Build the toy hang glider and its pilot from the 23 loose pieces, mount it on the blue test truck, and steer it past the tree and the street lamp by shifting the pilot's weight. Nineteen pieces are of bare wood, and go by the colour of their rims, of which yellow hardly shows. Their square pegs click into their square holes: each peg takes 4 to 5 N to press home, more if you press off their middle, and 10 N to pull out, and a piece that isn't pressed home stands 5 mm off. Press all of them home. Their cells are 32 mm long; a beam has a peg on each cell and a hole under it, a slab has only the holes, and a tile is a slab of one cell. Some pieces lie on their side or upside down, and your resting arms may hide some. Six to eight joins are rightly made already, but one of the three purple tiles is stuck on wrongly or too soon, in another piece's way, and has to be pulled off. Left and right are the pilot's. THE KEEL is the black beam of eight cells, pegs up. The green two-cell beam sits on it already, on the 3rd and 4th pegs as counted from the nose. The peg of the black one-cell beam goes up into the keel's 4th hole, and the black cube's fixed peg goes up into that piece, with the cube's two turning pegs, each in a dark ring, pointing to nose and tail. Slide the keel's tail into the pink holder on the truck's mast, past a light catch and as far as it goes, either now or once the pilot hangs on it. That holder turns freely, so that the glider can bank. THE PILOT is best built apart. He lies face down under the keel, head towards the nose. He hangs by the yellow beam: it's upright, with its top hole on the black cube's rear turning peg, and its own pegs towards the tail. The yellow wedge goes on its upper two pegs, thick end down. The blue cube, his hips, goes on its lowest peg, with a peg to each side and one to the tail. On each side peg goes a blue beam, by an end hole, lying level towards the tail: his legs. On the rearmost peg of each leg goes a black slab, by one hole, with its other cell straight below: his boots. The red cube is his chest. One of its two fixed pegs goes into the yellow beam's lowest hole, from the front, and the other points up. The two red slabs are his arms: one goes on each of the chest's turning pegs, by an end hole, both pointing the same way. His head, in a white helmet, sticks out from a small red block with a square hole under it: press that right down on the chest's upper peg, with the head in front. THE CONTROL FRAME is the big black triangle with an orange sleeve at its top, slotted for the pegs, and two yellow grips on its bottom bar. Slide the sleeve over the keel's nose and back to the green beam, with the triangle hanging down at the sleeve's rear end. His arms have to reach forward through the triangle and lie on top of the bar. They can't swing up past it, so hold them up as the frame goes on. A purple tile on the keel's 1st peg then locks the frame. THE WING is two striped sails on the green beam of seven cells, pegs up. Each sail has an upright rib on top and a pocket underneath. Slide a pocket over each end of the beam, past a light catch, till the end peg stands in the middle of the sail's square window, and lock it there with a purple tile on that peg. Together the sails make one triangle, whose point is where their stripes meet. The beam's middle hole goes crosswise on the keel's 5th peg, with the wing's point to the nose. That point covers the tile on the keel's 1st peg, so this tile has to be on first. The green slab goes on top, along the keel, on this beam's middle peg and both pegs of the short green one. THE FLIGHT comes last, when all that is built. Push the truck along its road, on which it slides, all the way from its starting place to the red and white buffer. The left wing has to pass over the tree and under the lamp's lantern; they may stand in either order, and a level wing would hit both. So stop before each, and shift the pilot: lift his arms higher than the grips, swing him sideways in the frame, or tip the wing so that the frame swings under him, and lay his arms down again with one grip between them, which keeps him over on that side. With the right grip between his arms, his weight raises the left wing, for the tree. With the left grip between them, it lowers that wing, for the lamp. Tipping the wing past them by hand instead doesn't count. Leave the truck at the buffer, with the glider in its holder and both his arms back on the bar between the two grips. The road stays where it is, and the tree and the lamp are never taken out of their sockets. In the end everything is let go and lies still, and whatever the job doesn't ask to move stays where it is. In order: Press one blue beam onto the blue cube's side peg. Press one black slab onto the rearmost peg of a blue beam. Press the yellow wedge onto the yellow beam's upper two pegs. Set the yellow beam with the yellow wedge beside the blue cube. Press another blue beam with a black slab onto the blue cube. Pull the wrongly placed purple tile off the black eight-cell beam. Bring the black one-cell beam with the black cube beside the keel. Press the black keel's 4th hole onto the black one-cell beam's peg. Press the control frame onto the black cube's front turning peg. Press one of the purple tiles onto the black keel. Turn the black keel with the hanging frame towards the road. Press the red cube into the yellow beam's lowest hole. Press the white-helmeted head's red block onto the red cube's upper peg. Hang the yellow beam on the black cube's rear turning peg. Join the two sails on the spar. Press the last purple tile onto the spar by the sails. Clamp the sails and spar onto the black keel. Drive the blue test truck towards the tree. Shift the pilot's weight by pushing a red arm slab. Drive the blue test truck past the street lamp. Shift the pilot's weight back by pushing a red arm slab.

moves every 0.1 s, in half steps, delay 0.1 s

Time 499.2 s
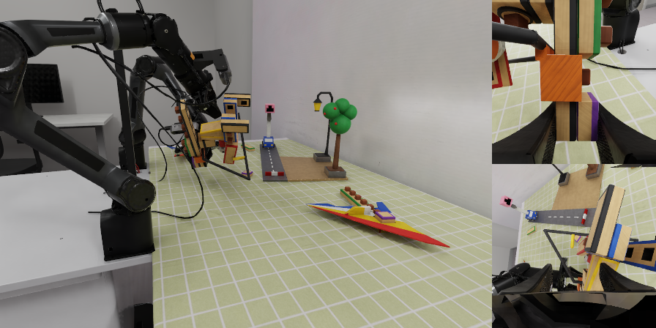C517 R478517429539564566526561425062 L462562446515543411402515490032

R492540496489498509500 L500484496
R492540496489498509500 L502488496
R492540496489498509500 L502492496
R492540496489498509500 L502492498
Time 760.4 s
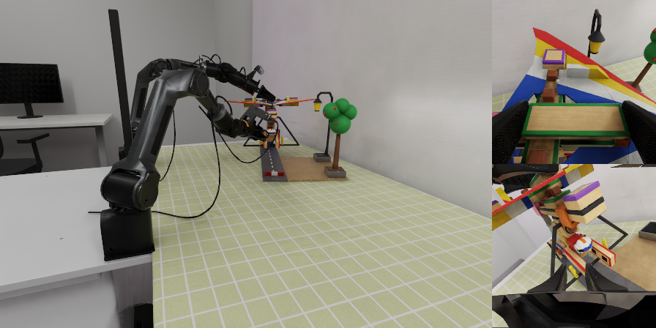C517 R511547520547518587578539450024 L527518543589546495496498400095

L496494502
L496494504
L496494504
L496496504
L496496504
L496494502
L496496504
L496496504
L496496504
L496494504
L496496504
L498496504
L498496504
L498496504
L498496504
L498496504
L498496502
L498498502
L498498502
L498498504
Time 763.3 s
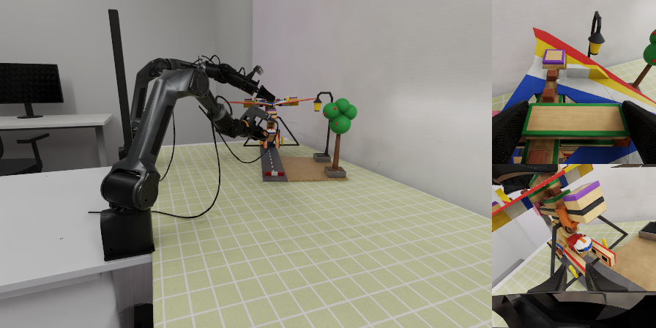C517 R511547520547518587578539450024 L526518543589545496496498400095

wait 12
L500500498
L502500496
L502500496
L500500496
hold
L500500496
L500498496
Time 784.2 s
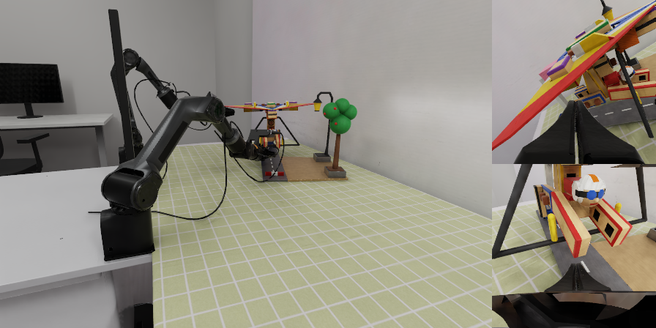C517 R517573527540528587591496460000 L485533547595506530522556420000

R506508530 L527506511498500498500
R505508526 L526506509
R501496512 L516504507
R500484502 L508502502
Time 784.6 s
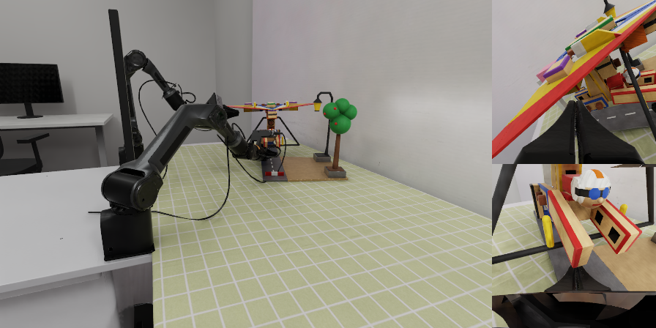C517 R520575531540527587591495460000 L490534548595505530522555420000

R496468494
R495454490
R493442484
R493438480
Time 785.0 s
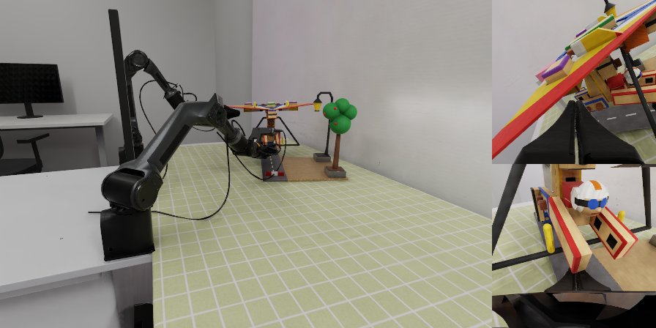C517 R519571530540528587591495460000 L490534549595505530522555420000

R495438478
R495438476
R493438486
R490442493
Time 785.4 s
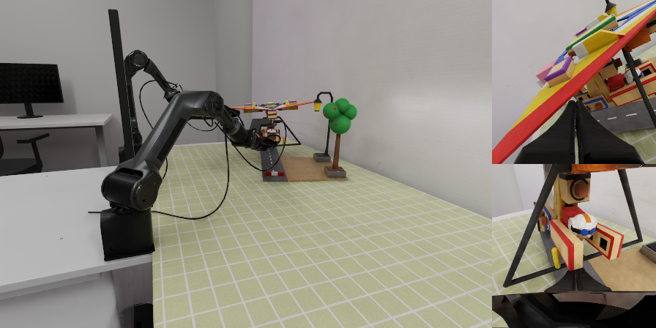C517 R519562527540528587591495460000 L490534549595505530523555420000

R490452499
R490458501
R490470503 L498492500
R492474504 L498486500
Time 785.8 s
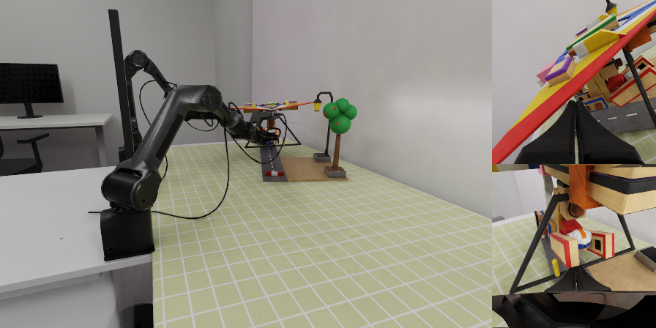C517 R519557527540529587591495459000 L490534549595505530523555420000

R494478502 L498474500
R492480502 L498466500
R490480503 L500460496
R486480503 L502456494
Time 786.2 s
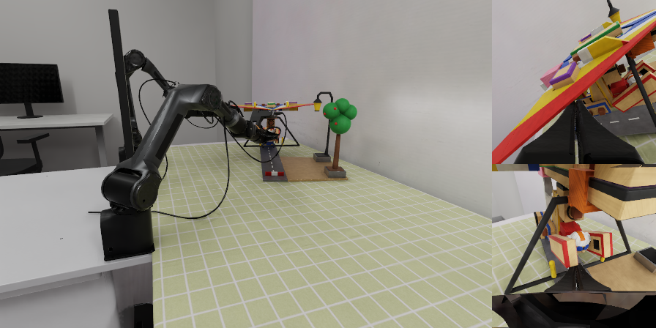C517 R519556526540529587591495459000 L490530549595504531524555420000

R482480503 L504452494
R480480503 L506450494
R478484503 L510450495
R478486501 L512450493
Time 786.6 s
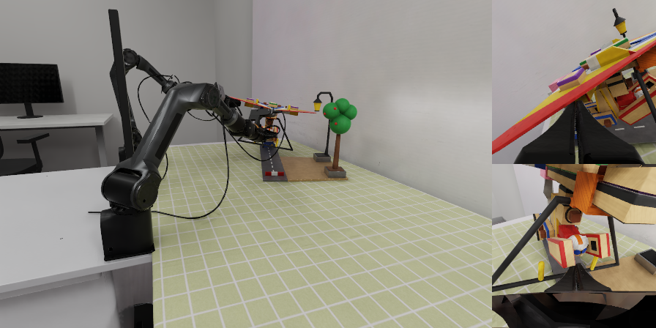C517 R517555527540528587591494459000 L492522550595504531524555420000

R482488501 L508466492
R484486501 L508468492
R484486501 L510470495
R486486501 L510470495
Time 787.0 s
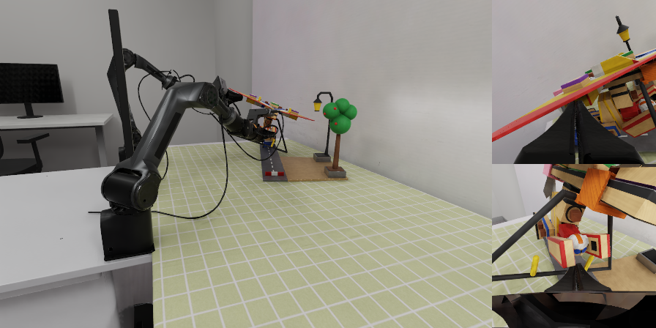C517 R516555527540529587591494459000 L494517550595505531524554420000

R484486501 L508472494
R486486501 L508476492
R486486501 L508478492
R486484501 L506480494
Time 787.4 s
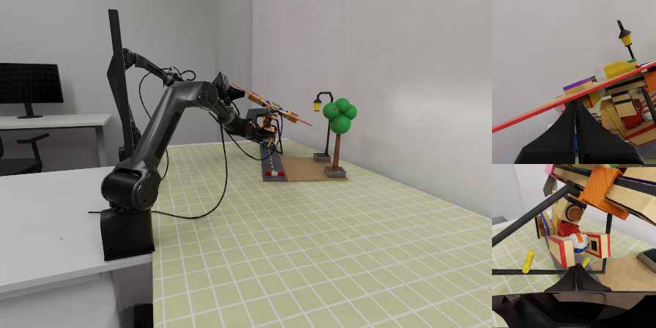C517 R515555527540529587591495459000 L496513549595505531524555420000

R486484501 L506480494
R486484501 L506482496
R488484501 L504486496
R490486501 L502490496
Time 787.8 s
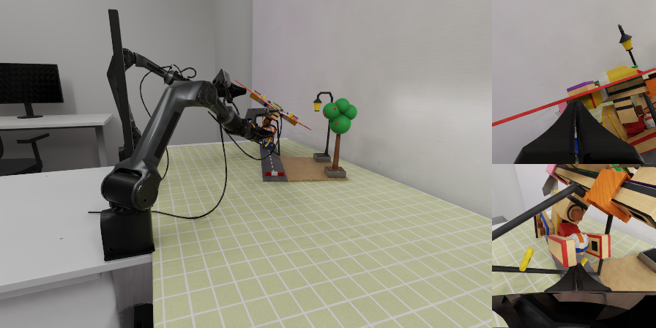C517 R514554527540529587591495459000 L497511549595504531523555420000

R490486501506500500500 L500494496
R490486501506500500500 L498498496
R490484501506500500500 L498498496
R490484501 L498498496
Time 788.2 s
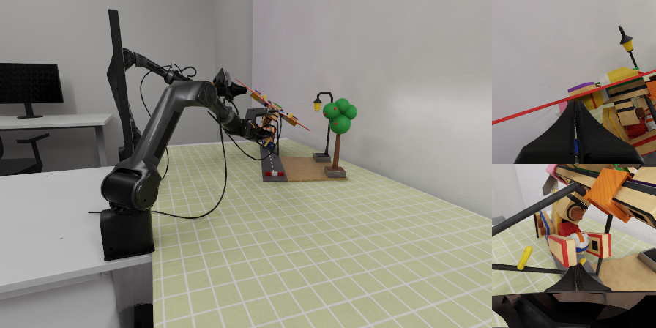C517 R514555527540529587591495459000 L498510549595504531523555420000

R490484503 L498498496
R492484504 L498498496
R490484503 L498498496
R490484503 L498498498
R492484502 L498496498
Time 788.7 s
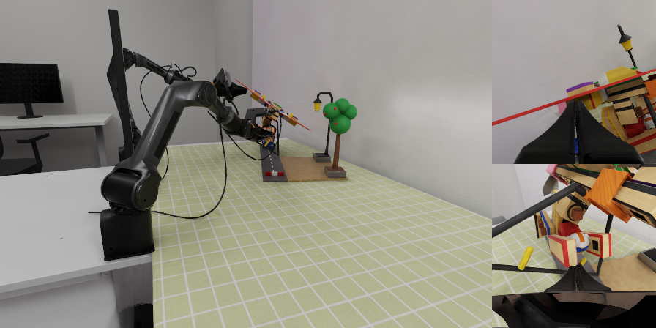C517 R514555527540529587591495459000 L498510549595505531523555420000

R492484502 L498494500
R492484504 L498494500
R492484502 L498494500
R492484502 L498494500
R492484502 L498494498
R492484502 L498496498
R492484502
R492486504
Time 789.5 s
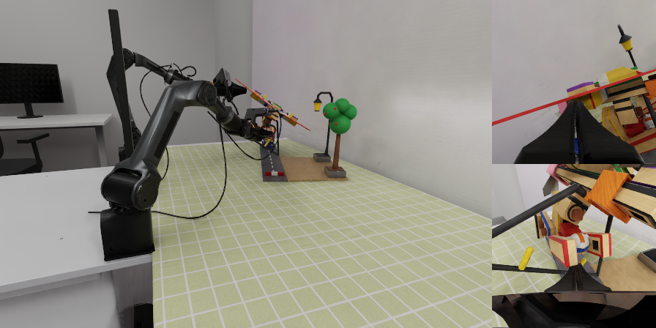C517 R514554527540528587591494459000 L498510549595505531523555420000

R494492502
R496496502
hold
hold
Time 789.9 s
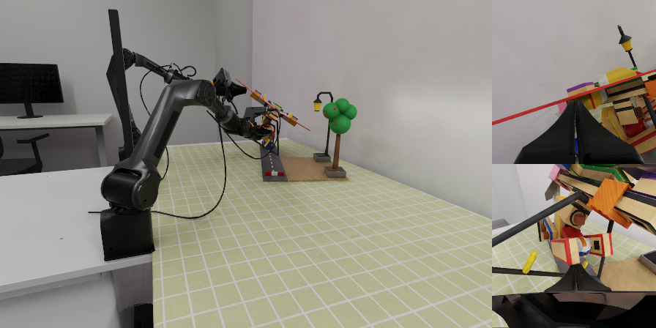C517 R513553527540527587591495459000 L497510549595505531523555420000

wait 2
R500506500 L498496500
R500512498500498502500 L498490498500500498500
R498520500 L498492498
R496528500 L500494498
R496536500
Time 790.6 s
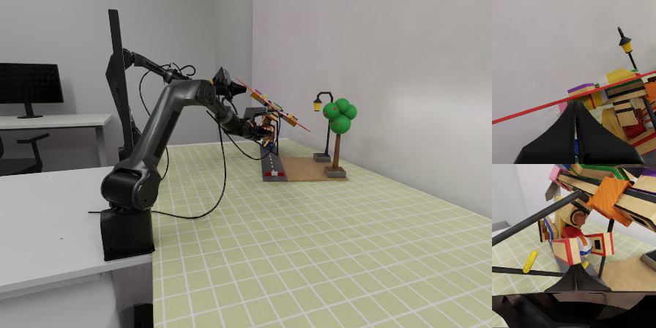C517 R513553527540526588591497459000 L497509548595505531523555420000

R498546498
R498550502
R498552504
R498550508
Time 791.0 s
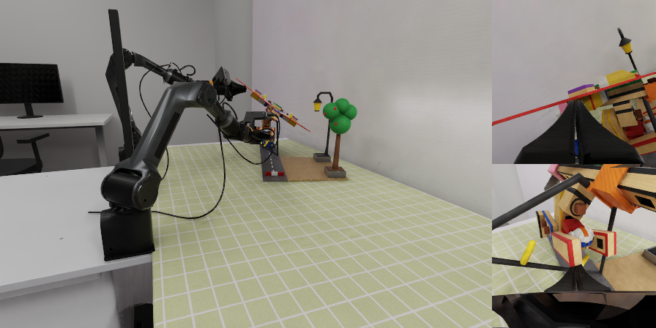C517 R512557527540526588591498459000 L497509548595504531523555420000

R498548508
R498544506
R500538504
R500530504
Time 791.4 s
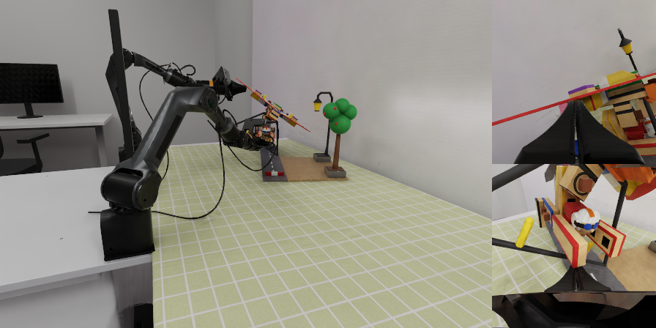C517 R512564528539527588592497460000 L497508548595504531523555420000

R502526502
R496516492
R493506482
R486500467 L498510500
